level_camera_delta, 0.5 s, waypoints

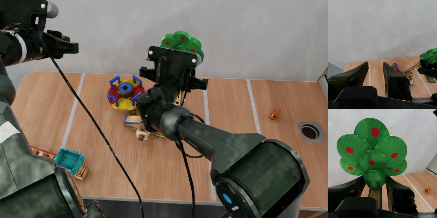R 41 494 494, 26 34 90, 96 -1 -27, 46. L -242 389 468, 17 56 81, 98 -3 -18, 38. Camera 712, 0 81 58, 100 0 0

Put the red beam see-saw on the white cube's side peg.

R500501497500500500522 L479532496486486490516
